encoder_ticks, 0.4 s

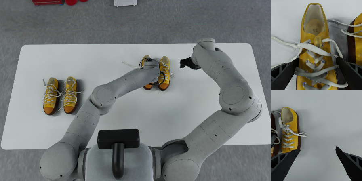R joints -140 47 108 -79 147 49 -14, 499 -377 179, 17 -2 -98, -9 -100 0, 82. L joints 16 -110 19 -33 -144 22 53, 545 -147 33, 41 -1 -91, -4 -100 -1, 82. Camera 14 -42 1157, 34 -2 -94, -2 -100 2
458,2583,3277,1148,3719,2609,1884,82,2235,798,2267,1677,410,2300,2655,82

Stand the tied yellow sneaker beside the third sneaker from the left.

458,2583,3277,1148,3719,2609,1884,82,2165,860,2215,1538,368,2284,2742,82
